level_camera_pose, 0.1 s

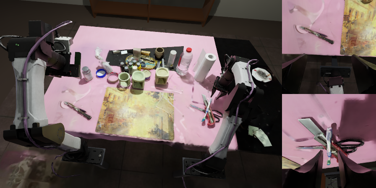R 472 771 460, -3 100 -6, 87 0 -49, 29. L -301 519 407, 3 87 49, 100 0 -7, 87. Camera 845, 2 85 52, 100 -2 0
R618693365497600494587500451029 L425630352503587549600500493087

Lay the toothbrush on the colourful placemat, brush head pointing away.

R618692363495599491587499451028
